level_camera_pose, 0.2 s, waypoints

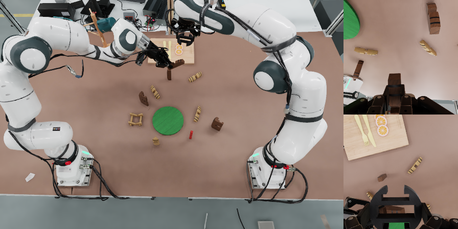R 62 757 811, 0 100 0, 97 0 -26, 83. L -16 889 753, 73 66 -15, 13 8 99, 21. Camera 1123, -1 90 44, 100 1 0
R516689453500600500597500474083 L496722438573566485513508599021

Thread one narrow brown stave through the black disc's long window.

R516689453500600500597500474044 L499716444587546480519507598000
